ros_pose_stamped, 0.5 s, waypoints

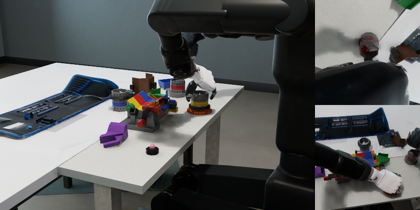R 525 -207 137, 21 -27 -94, 79 62 0, 66, tips -34 76 169, -36 157 179, -33 94 115, -52 95 113, -70 99 108. L 381 -84 49, 40 -34 -85, -65 -76 0, 78, tips 2 76 166, 4 168 178, 14 99 111, 32 102 111, 50 107 111. Camera -226 1169 466, 50 -81 -30, -85 -53 0
right_pose: {position: {x: 0.5247, y: -0.2074, z: 0.1374}, orientation: {x: 0.430, y: 0.886, z: -0.075, w: 0.154}}
right_gripper: {position: 0.0658}
right_thumb: {thumb_x: -0.0336, thumb_y: 0.0755, thumb_z: 0.1694}
right_index: {index_x: -0.0361, index_y: 0.1569, index_z: 0.1786}
right_middle: {middle_x: -0.0332, middle_y: 0.0937, middle_z: 0.1152}
right_ring: {ring_x: -0.0519, ring_y: 0.0947, ring_z: 0.1126}
right_little: {little_x: -0.0702, little_y: 0.0987, little_z: 0.1085}
left_pose: {position: {x: 0.3807, y: -0.0841, z: 0.0492}, orientation: {x: 0.903, y: -0.333, z: 0.257, w: 0.092}}
left_gripper: {position: 0.0777}
left_thumb: {thumb_x: 0.0025, thumb_y: 0.0757, thumb_z: 0.1665}
left_index: {index_x: 0.0041, index_y: 0.1682, index_z: 0.1776}
left_middle: {middle_x: 0.0135, middle_y: 0.0990, middle_z: 0.1113}
left_ring: {ring_x: 0.0321, ring_y: 0.1021, ring_z: 0.1107}
left_little: {little_x: 0.0497, little_y: 0.1072, little_z: 0.1106}

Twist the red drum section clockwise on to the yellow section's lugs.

right_pose: {position: {x: 0.5258, y: -0.2071, z: 0.1051}, orientation: {x: 0.423, y: 0.890, z: -0.071, w: 0.157}}
right_gripper: {position: 0.0733}
right_thumb: {thumb_x: -0.0336, thumb_y: 0.0756, thumb_z: 0.1694}
right_index: {index_x: -0.0360, index_y: 0.1579, index_z: 0.1784}
left_pose: {position: {x: 0.3668, y: -0.0738, z: 0.0828}, orientation: {x: 0.902, y: -0.332, z: 0.259, w: 0.096}}
left_gripper: {position: 0.0829}
left_thumb: {thumb_x: 0.0025, thumb_y: 0.0766, thumb_z: 0.1664}
left_index: {index_x: 0.0041, index_y: 0.1680, index_z: 0.1777}
